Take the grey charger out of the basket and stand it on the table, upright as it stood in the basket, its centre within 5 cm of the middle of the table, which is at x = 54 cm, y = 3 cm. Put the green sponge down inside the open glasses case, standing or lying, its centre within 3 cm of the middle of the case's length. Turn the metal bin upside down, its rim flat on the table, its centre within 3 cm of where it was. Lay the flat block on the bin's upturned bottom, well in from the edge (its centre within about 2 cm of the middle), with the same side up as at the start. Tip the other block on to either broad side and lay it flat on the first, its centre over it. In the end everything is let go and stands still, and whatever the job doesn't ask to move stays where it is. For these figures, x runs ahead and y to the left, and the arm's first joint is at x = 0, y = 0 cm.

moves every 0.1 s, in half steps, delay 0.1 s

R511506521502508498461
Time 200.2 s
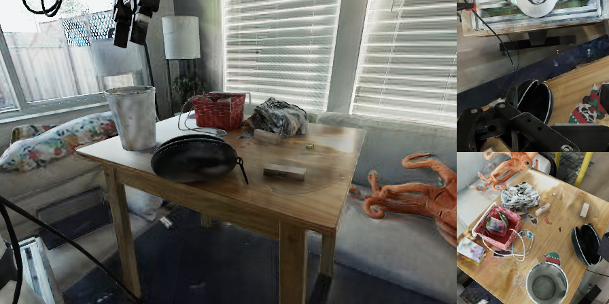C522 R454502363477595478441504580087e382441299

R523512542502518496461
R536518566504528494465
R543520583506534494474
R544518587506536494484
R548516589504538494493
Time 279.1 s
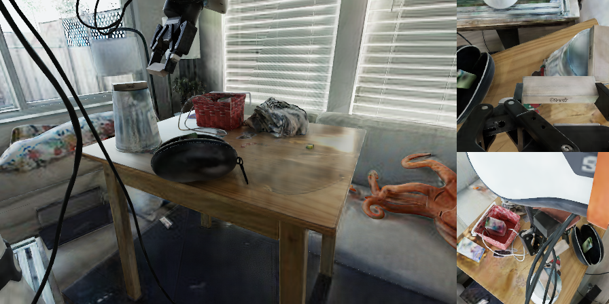C522 R454513400459586470439498579075e412438328

R428476533470512532490
R448486533474512524490
R452498533474510524490
R454506533472510526490
R464506532476510523490
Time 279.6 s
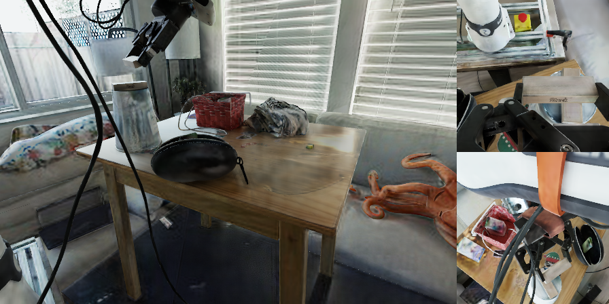C522 R441510400442572461441497581075e416440334

R474520532474510522490
R484528531477510521490
R486530529477510521490
R496526530481510513490
R504524528484510507490
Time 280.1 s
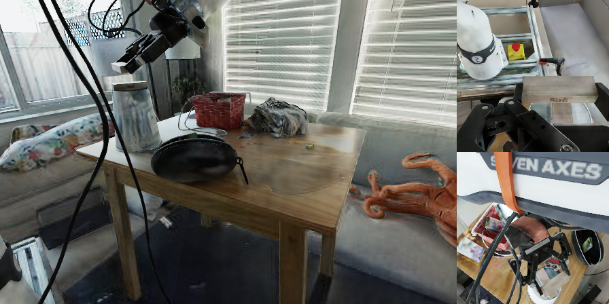C522 R434513401431557454443496582075e420442341

R510520527488508503490
R510518525490508501490
R510518525490508501490
R510520525492508501490
R510524525492508501490
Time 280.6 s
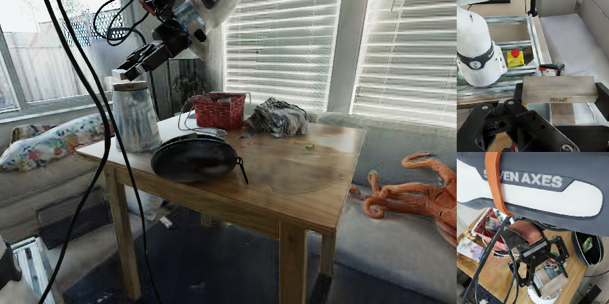C522 R433516401429552453443497582075e422444344

R510520525492508499490
R511516523494508500490
R511512523494508498490
R511508523494508498490
R511508523496508498490
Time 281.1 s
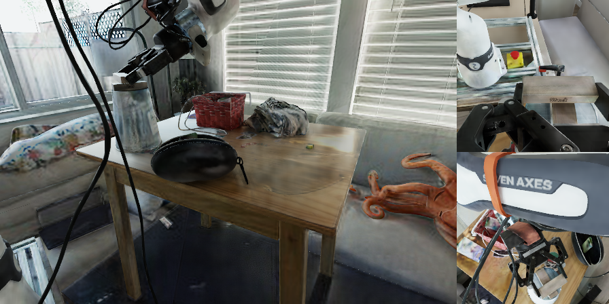C522 R433518401428550452444497582075e423445345

R511508523496506498490
R511508521494506496490
R507508516496504496490
R503504512
R502502506
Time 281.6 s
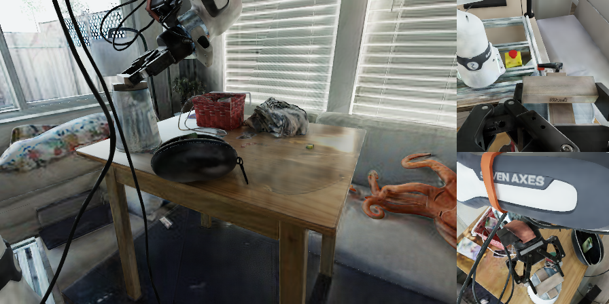C522 R434518404427550453446499584075e424446347

hold
hold
hold
hold
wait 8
R500500498500500500514
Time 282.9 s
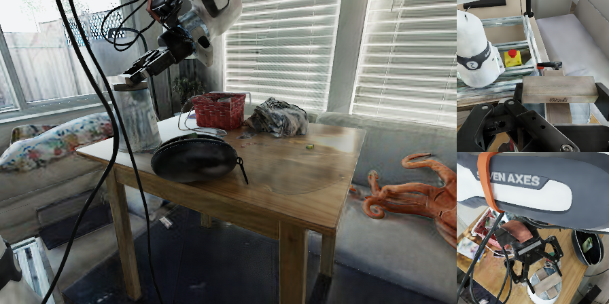C522 R435519405427550453446500584075e424446348

R500500498500500500512
R498500498500500500512
R498500498500500500506
hold
hold
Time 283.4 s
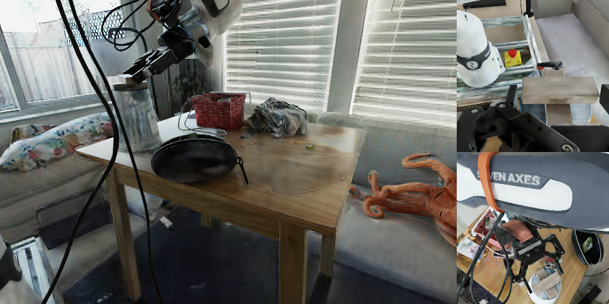C522 R435518404427550453446500584087e424446347

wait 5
R506482502500498498500
R511464509502496496500
R521460517509486487500
R530460524515476479500
R548472537520468471500
R563484548524460470500
R576498563526460470500
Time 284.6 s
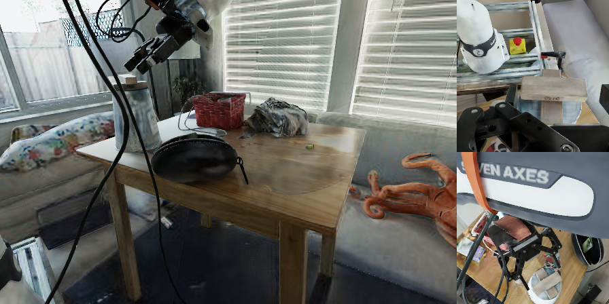C522 R438514408437561452439500580087e422445347

R586508570526460474500
R578512563519468479500
R582518567517470483500
R585522574517470485500
R585524574519470485500
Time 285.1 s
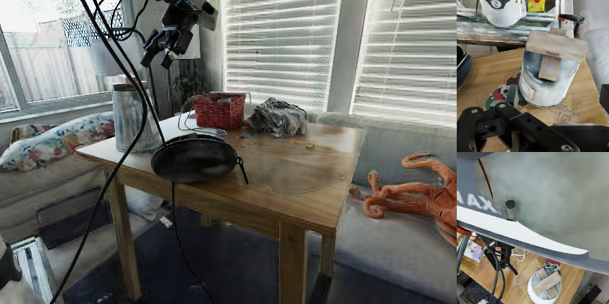C522 R449514417457577453426500567087e422446349

R587524578519468485500
R587524580519468485500
R587522578519468485500
R587524580521468485500
R589526580523468485500
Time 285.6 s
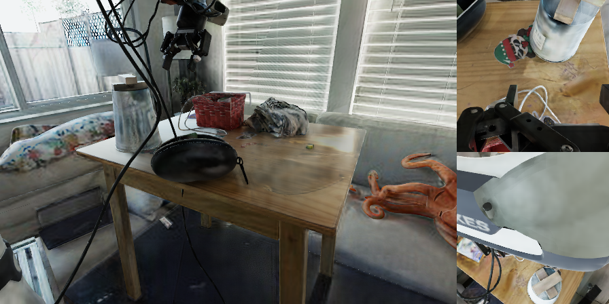C522 R463518430474588460416500554087e424450355

R585526578521468487500
R585526576523468487500
R587528578523466487500
R580526569521470489500
R576526563521470491500
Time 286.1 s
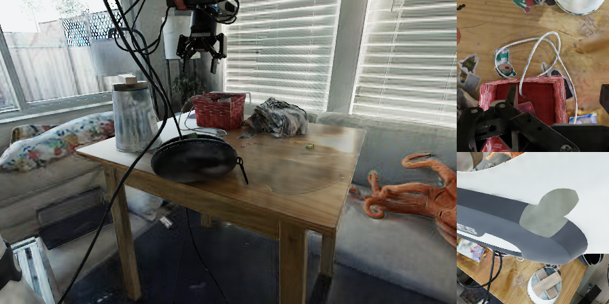C522 R475521442487595471409500541087e426452358

R571524555520472493500
R565522548518472495500
R556520540516476495500
R546520533514476495500
R538520527514478497500
